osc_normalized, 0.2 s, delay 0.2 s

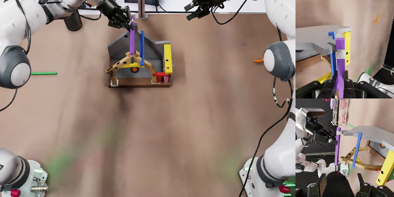R 624 -197 366, -35 87 -35, 15 -32 -93, 61. L 588 57 314, -26 -69 -68, 0 -70 71, 14. Camera -188 0 1147, 45 -2 -89, -1 -100 1

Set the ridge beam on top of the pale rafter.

[-0.004, -0.001, 0.000, 0.000, 0.000, 0.000, -0.38, 0.001, 0.003, 0.000, 0.000, 0.000, 0.000, 1.00]
